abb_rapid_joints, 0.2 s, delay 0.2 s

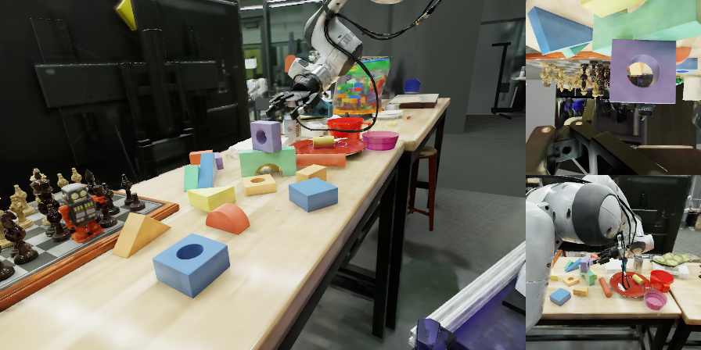R joints -5 26 -5 -97 59 86 -133, 591 130 157, -19 89 -42, -97 -22 -3, 88. Camera -58 580 261, 81 -48 -33, -53 -84 -8
MoveAbsJ [-5.4,26.3,-5.1,-97.4,59.4,86.4,-132.7], vmax, fine, tool0;
g_MoveTo 87.6;

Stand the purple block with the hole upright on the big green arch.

MoveAbsJ [-6.7,26.9,-5.7,-94.0,57.3,82.6,-130.0], vmax, fine, tool0;
g_MoveTo 88.0;
